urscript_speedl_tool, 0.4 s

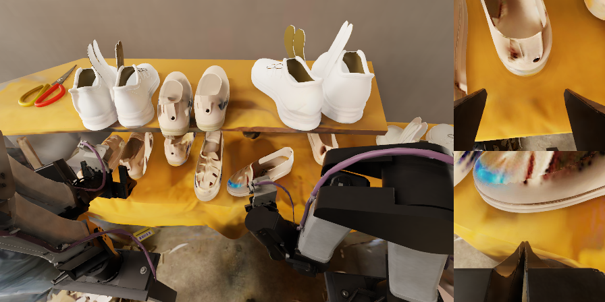R 55 585 284, -24 39 89, 96 -1 27, 0. L -370 557 370, 17 49 85, 98 0 -20, 86. Camera 609, -3 76 65, 100 4 0

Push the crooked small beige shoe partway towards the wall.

speedl(in_tool([0.028, -0.035, 0.089, -0.01, -0.01, 0.01]), a=5) # right
rq_move(255) # right
speedl(in_tool([0.025, -0.001, 0.084, 0.25, 0.18, -0.12]), a=5) # left
rq_move(0) # left
